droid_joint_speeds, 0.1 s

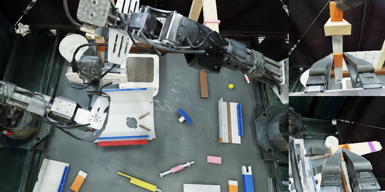R joints -9 24 -48 -22 56 -6, 149 152 410, 42 76 -49, 87 -20 44, 0. L joints -11 -1 28 84 100 -118, 161 160 307, 100 2 1, 2 -100 0, 22. Camera -183 23 836, 36 2 -93, 5 -100 0

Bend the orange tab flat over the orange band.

[-0.07, 0.00, 0.01, 0.07, -0.03, -0.07, 1.00, 0.00, 0.00, 0.00, 0.00, 0.00, 0.00, 0.88]
